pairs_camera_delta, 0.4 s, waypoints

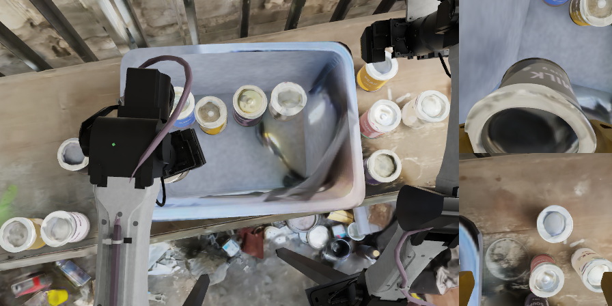R 305 -195 691, 0 -14 99, 99 -11 -1, 93. L -108 14 660, 1 10 100, 94 -34 3, 72. Camera 885, 0 -19 -98

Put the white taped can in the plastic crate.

R: position x=+35 y=-5 z=+96 rotation rx=-8.7 ry=+0.0 rz=+12.1 grip=+1 | L: position x=+55 y=-32 z=+65 rotation rx=-4.6 ry=+1.9 rz=+16.4 grip=-6
